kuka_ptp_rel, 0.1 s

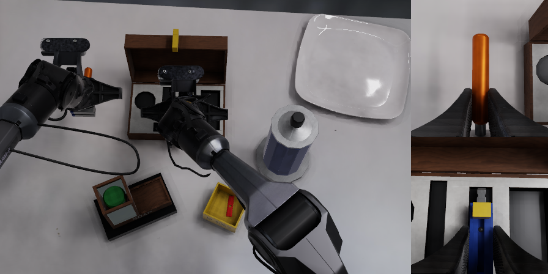R joints 43 138 -110 -26 45 55, 458 40 44, 53 3 -85, 6 -100 0, 20. L joints -12 109 -77 10 42 -22, 439 230 114, 41 3 -91, 6 -100 -1, 14. Camera 8 -37 985, 38 3 -92, 8 -100 0

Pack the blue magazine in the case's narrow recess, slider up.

R: PTP_REL {A1 0.10, A2 0.21, A3 -0.43, A4 -0.16, A5 0.52, A6 0.06}
R: GRIP(32.2)
L: GRIP(0.0)
